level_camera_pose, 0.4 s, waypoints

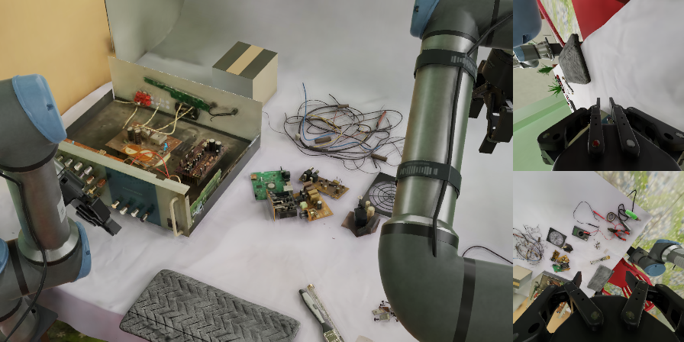R 370 793 956, -18 98 -1, 4 0 -100, 87. L -328 1245 1163, 72 63 -29, -45 74 49, 20. Camera 1307, 0 68 74, 100 0 0
R593698489482598499504500400087 L418811541572563471455574549020

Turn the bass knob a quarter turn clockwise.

L423815553591542504458588522019
